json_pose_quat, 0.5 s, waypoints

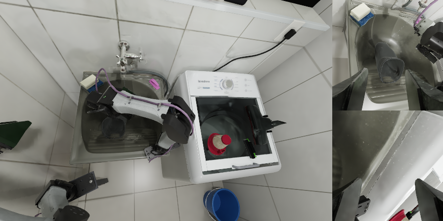R 231 -170 159, 43 -56 -71, 35 -62 70, 72. L 214 207 330, 76 -60 -25, -46 -77 45, 50. Camera -50 -39 783, 29 -36 -89, -43 -88 22
{"right": {"position": [0.231, -0.170, 0.159], "rotation": [0.354, 0.889, 0.251, 0.142], "gripper": 0.072}, "left": {"position": [0.214, 0.207, 0.330], "rotation": [0.334, 0.787, -0.073, 0.513], "gripper": 0.050}}

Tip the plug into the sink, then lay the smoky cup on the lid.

{"right": {"position": [0.242, -0.030, 0.077], "rotation": [0.310, 0.823, 0.476, 0.001]}, "left": {"gripper": 0.051}}
